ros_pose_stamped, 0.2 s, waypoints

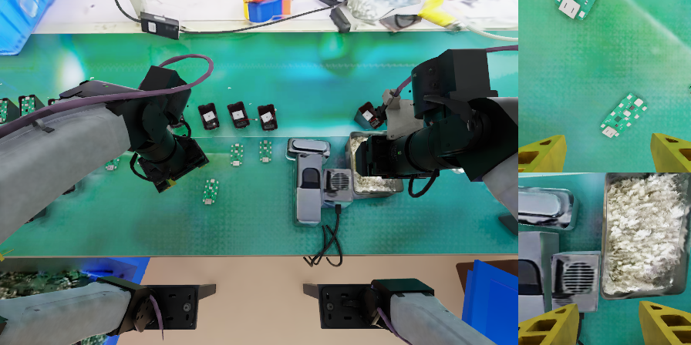R 251 -225 154, 32 0 -95, 0 -100 0, 41. L 261 157 89, 9 -2 -100, 56 -82 7, 56. Camera 57 -3 561, 40 0 -92, 0 -100 0
right_pose: {position: {x: 0.2514, y: -0.2251, z: 0.1542}, orientation: {x: 0.986, y: 0.000, z: 0.165, w: 0.001}}
right_gripper: {position: 0.0413}
left_pose: {position: {x: 0.2613, y: 0.1566, z: 0.0893}, orientation: {x: 0.954, y: 0.296, z: 0.043, w: 0.021}}
left_gripper: {position: 0.0564}

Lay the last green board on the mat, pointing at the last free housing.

right_pose: {position: {x: 0.2514, y: -0.2251, z: 0.1542}, orientation: {x: 0.986, y: 0.000, z: 0.164, w: 0.001}}
right_gripper: {position: 0.0410}
left_pose: {position: {x: 0.2471, y: 0.1285, z: 0.0810}, orientation: {x: 0.996, y: 0.025, z: 0.082, w: 0.007}}
left_gripper: {position: 0.0557}
